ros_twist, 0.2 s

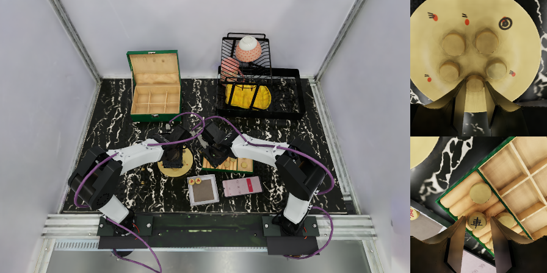R 252 -31 40, 28 29 -91, 73 -69 1, 34. L 241 135 21, 34 -1 -94, -3 -100 -1, 25. Camera -163 -6 950, 51 1 -86, 0 -100 -1

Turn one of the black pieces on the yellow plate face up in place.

right_twist: {linear: {x: -0.002, y: 0.001, z: 0.008}, angular: {x: 0.01, y: 0.02, z: 0.01}}
right_gripper: {position: 0.040}
left_twist: {linear: {x: 0.000, y: 0.000, z: 0.000}, angular: {x: 0.00, y: 0.00, z: 0.00}}
left_gripper: {position: 0.016}
